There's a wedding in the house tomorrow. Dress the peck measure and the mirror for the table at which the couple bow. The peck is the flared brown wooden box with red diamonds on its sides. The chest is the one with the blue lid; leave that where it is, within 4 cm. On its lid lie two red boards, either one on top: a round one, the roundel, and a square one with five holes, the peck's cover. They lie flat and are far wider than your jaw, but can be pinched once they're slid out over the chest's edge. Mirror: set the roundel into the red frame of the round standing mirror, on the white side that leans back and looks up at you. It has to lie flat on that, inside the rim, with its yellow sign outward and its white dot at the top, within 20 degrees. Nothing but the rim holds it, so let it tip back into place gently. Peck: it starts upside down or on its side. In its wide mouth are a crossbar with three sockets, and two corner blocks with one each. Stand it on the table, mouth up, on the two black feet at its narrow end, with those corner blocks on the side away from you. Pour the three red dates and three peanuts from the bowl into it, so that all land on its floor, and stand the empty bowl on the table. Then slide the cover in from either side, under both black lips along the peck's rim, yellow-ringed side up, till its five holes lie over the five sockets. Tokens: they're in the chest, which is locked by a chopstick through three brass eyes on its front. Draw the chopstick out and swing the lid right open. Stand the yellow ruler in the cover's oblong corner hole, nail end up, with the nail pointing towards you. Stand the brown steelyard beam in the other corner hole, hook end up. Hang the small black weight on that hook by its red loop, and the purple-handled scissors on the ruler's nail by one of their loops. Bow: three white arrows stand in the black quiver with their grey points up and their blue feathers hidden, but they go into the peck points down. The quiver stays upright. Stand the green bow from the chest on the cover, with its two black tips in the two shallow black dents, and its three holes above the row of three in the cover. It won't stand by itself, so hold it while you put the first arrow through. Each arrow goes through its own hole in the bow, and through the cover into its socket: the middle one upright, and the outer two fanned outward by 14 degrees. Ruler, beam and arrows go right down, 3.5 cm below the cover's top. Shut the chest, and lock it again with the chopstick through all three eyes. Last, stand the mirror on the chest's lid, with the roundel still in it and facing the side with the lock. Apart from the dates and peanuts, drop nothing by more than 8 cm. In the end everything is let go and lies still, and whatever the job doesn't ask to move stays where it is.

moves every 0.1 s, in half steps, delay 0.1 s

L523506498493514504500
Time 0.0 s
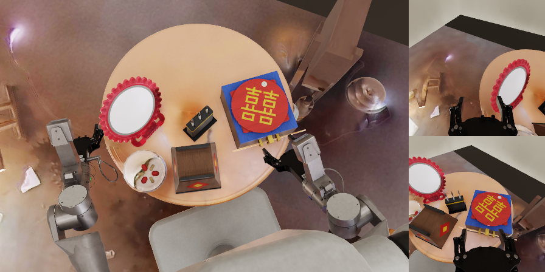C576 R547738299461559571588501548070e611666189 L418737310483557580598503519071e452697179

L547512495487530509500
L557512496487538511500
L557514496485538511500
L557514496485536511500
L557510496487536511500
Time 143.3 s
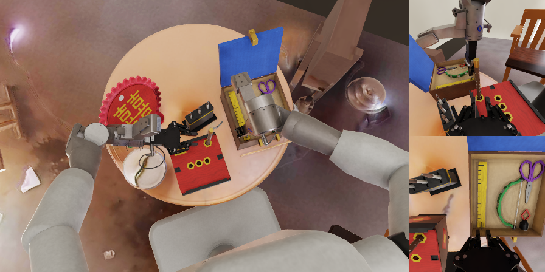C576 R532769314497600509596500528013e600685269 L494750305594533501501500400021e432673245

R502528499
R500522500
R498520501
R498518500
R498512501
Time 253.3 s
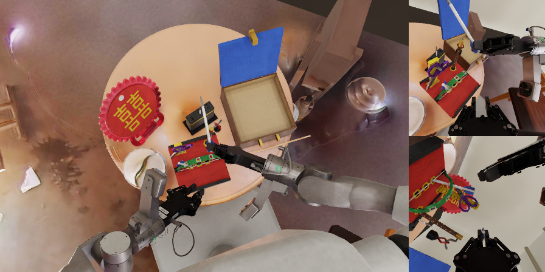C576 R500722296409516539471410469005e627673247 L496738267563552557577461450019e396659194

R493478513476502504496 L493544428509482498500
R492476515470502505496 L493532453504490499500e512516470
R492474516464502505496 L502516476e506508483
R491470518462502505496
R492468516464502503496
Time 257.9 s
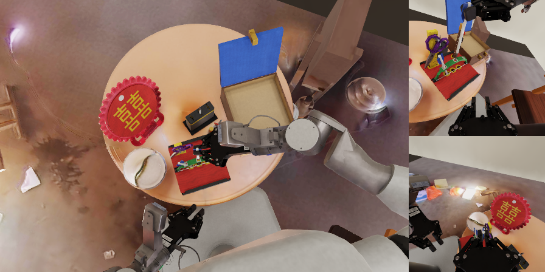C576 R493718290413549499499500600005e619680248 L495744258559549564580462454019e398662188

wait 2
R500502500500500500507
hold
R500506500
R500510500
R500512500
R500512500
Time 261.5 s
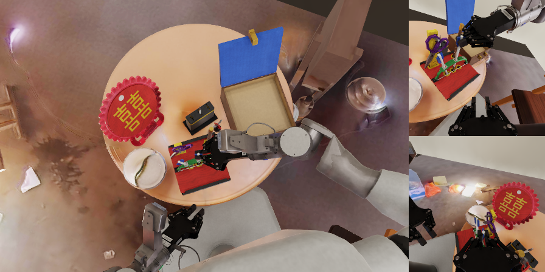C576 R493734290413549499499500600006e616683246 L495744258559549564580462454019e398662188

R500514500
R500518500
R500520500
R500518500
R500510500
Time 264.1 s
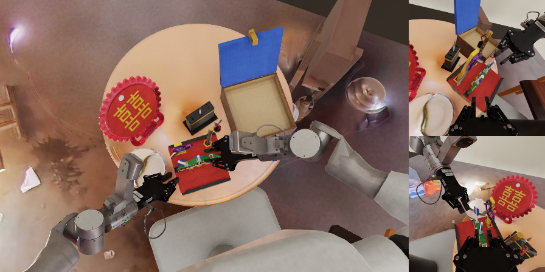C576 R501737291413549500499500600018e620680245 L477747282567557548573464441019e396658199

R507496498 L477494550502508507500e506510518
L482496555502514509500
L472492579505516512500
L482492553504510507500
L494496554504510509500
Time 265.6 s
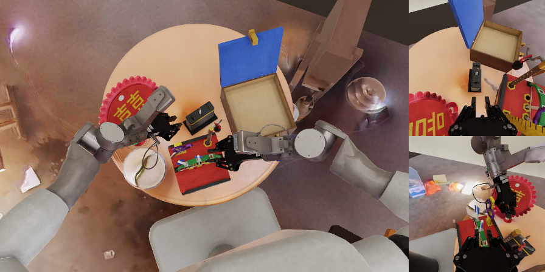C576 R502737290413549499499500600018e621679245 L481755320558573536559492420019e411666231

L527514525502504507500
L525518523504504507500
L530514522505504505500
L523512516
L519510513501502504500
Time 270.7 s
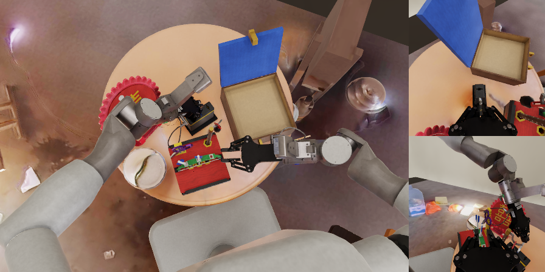C576 R510726289402518500498494600018e625675240 L497752332552577536556501417005e423667244

R543452486502500532500 L497426505
R545452485499500527507 L490442506495496486495
R547452485498498524507 L486458505491492477495e484506482
R542456488501498521500 L478478505489490479495e488512481
R524482494502498509500 L479476501486488474495
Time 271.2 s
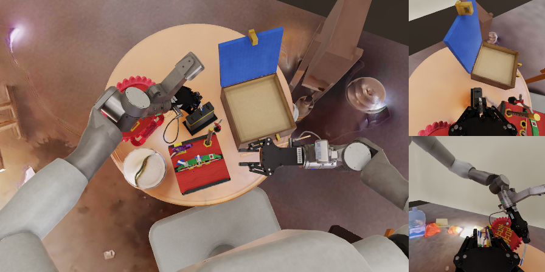C576 R521711285401489498499493600024e628672237 L495737332560572534558489419005e417663242

R509500498 L477470500485486469495
L471466499484486467495
Re496504491 L474464496484486467495
Re497506489 L474462496484486467495
L475462492484486467495
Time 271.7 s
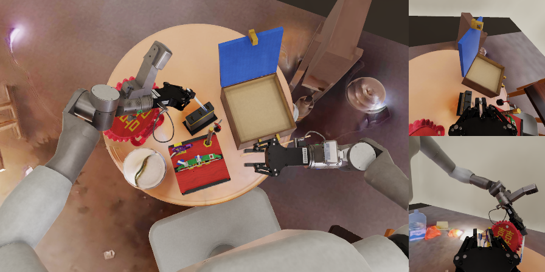C576 R522710285401488497498492600024e629672237 L492729331574559532559464428005e414665237

R500504498 L474464487484486467495
R500504498 L477464484484488467495
L480464481484488467495
L482464481484488465495
L486466476484488465495
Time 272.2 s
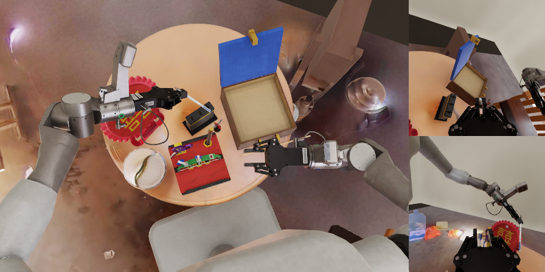C576 R522710284401488497498492600024e628672236 L487717327587536533549435442005e410667229

L488468474484488467495e493524455
L489470468484488467495e496526451
L491472469485488463495
L492478465484490465495
L495482462484490465495
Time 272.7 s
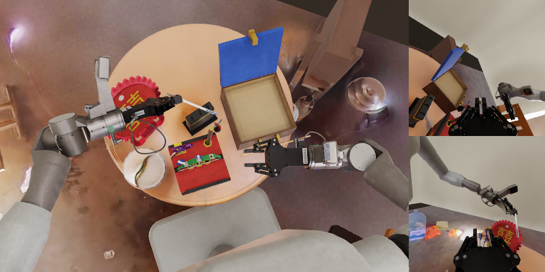C576 R522711284401488497498492600024e628672236 L486710321591516538533417456005e409672220

L500486461484490465495
L503492457484488465495
L505496456484490465495
Re496504491 L506502452484490467495
Re497504489 L508508451484490467495
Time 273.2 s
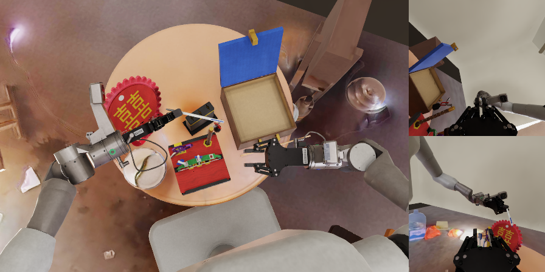C576 R522711284401489497498492600024e628672236 L487706310588491546506404471005e410677207

L511514447484490465495
L516522446482492465495
L518528445482492465495
L524534446484492467495e536534455
L523540450485492471495e537532460
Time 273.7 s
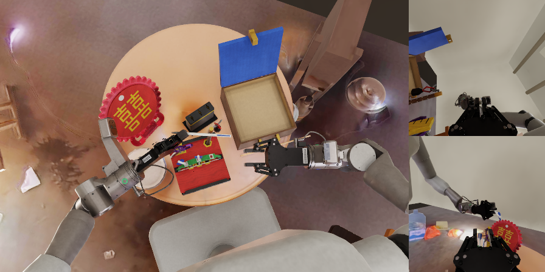C576 R522711285401488498498492600024e628673235 L491710297579473555478404483005e414682197

L516532463487494476495
L511526472490496483495
L512522476493496486495
L511520480495496488495
L508520484494498490495
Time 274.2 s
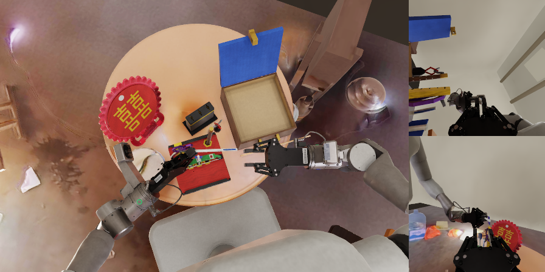C576 R522711284401488497498492600024e628673235 L494715290572465560464407489005e420687192

L505516487496498493495
L505512489495498495495
L504510491495498495495
L504510491497498495495
L504510491497498495495
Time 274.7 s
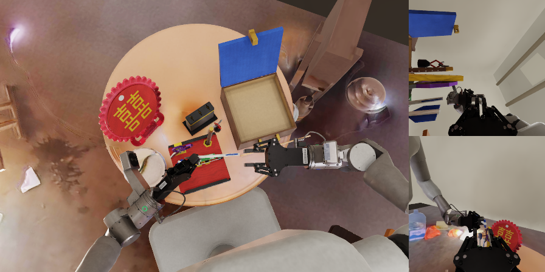C576 R522711284401488497498492600024e628673235 L496717288570463562460409491005e422688191

L502510490497498495495
L501508494
L500506498
hold
hold
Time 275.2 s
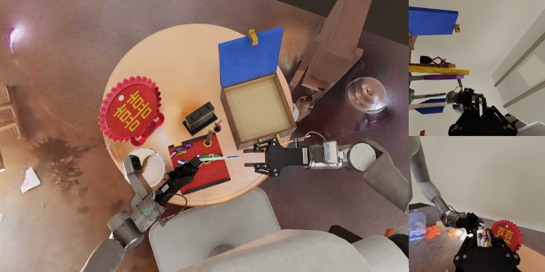C576 R522711284401488497498492600024e627673235 L496719287568462563458410492005e423689190

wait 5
R485498502
R474498504498500501500
R470494505
R477496502
R481496501
R485496502
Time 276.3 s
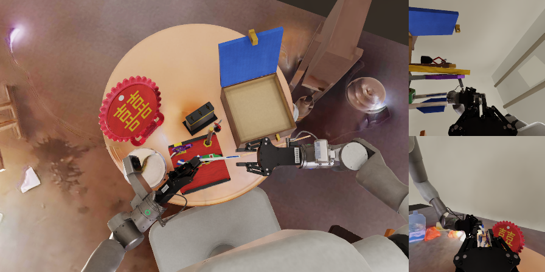C576 R517711285401488497498493600024e625676235 L496719287568462563458410492006e423689190

R485496500
R485496500
R485496500
R487496501
R492496500500498500476
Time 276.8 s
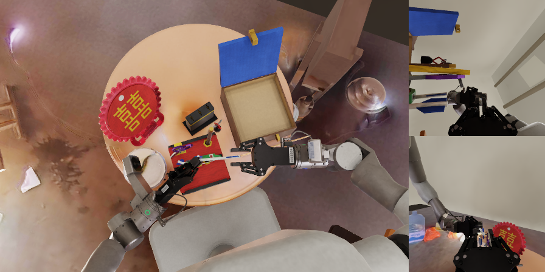C576 R514710285401488497498493600024e624677235 L496719287568462563458410492006e423689190

R496498501500498500476
R498498501500500500487
hold
hold
hold
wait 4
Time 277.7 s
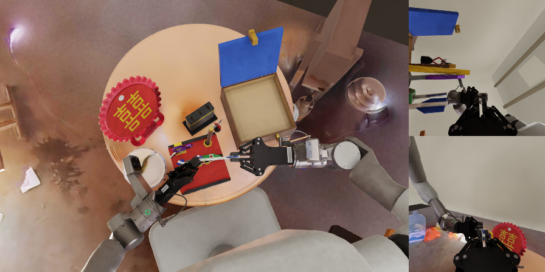C576 R513710285401488497498494600005e624677235 L496719287568462563457410492006e423689190

L500500500500500500515
L500500500500500500515
L500500500500500500513
hold
hold
hold
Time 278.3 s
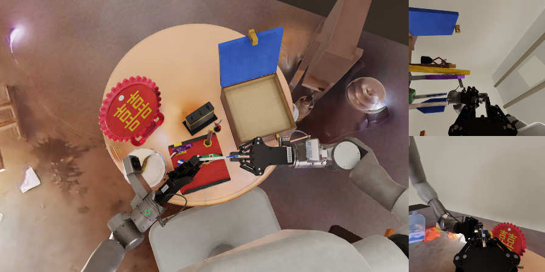C576 R513710285401488497498494600005e624677235 L496719287568462563457410492020e423688189

hold
L487510476499498504500
L475522450497496505500
L465530435494496507500
R510502501501498496496 L488526433493494513500
R521504499501498490496 L511520431489490518500
R527504501502498486496 L523514425490488516500e492468424
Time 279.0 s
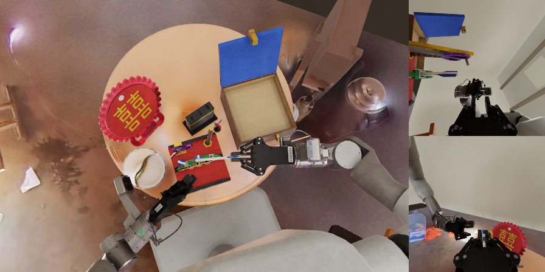C576 R515710285400491496497494600005e625676236 L493725273568472568467406494020e419683180

R519504499501498490496 L516506446493492511500e500478444
R511504499501496488496 L515508450491492512500
R504504499502494482496 L514510444490488516500
R504500501503494478496 L521514425488488515500
R502498500502496484496 L518510445491492510500
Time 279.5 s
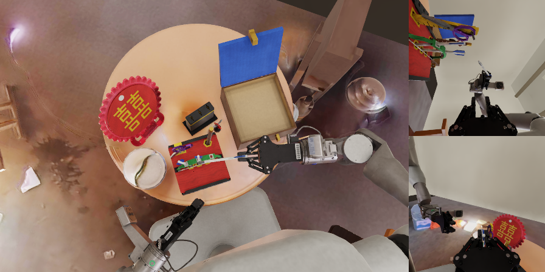C576 R517712285400503493493493600005e630670238 L497728260564485576479402499020e418677167

R502500500502496484496 L518510447491492512500
R501504502503496480496 L517512440492490516500
R501502504504494476496 L525514424487490517500
R500500502502496484496 L518510445491492510500
R499498506503494480496 L509502473e507490481
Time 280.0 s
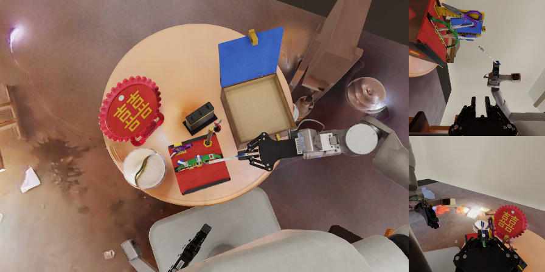C576 R518712286403521489488494599005e634663243 L502731244558500582492400506020e418671159

R498504510504492468496 L501500496
R491498518507490465496
R489498520507490465496
R484498523506490467496
R479496526506490467496
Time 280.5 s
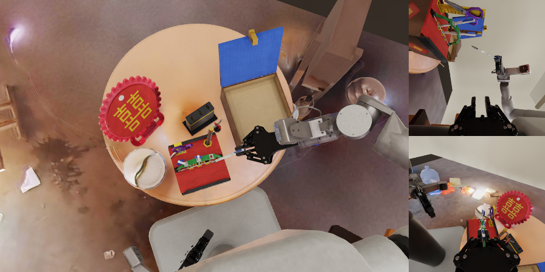C576 R517715289415550483479497598005e633660252 L502731244557500582492400506020e419670157

R472496530506492467496
R468492529507492473496
R474490522504494483496
R482500514504496493496
R490512508
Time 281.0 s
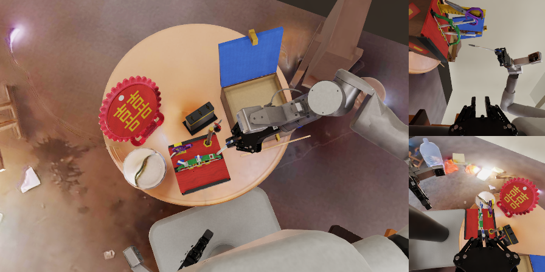C576 R512715294429568481473500596005e627666262 L502731244557500582492400506020e419670157

R493516502500500498496
R495514503
R495514503
R496514501500500498496
R496514501
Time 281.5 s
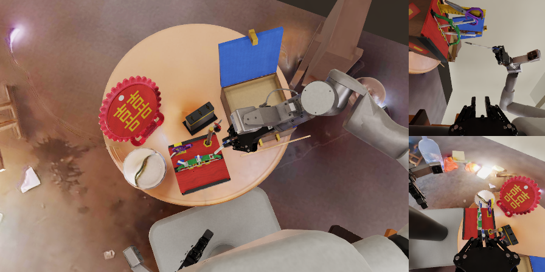C576 R511719294430569480473500596005e624669263 L502731244557500582492400506020e419670157

R495510503
R498506501
hold
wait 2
R500508502500500498496
R497512503503500497496
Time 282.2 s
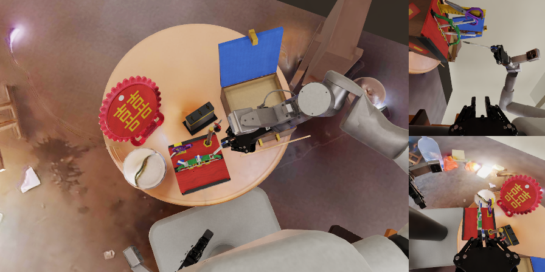C576 R510721294431569481473500596005e624670263 L502731244557500582492400506020e419670157

R497510503
hold
hold
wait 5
R500500500500500500507
R500502500
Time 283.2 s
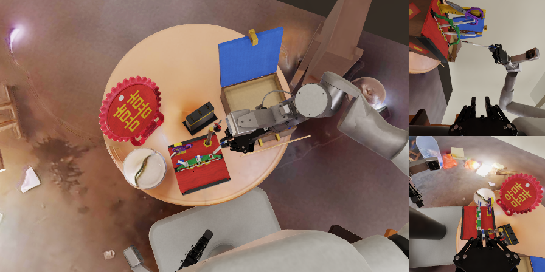C576 R510722295431570481473499596005e623670263 L502731244557500582492400506020e419670157

R498506500
R498508500
R498508500
R498508500
R497510497
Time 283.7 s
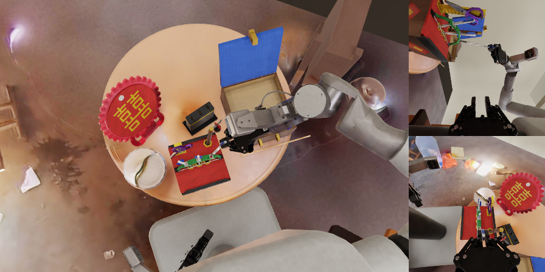C576 R509723295431570481473499596006e622671263 L502731244557500582492400506020e419670157

R497510497
R497512497
R497516497
R497518497
R497520497
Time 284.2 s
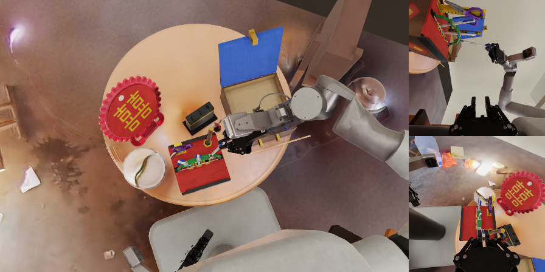C576 R508727295431570481473499596006e621672263 L502731244557500582492400506020e419670157

R497522495
R495522495
R497516495
R499512498
R499510498
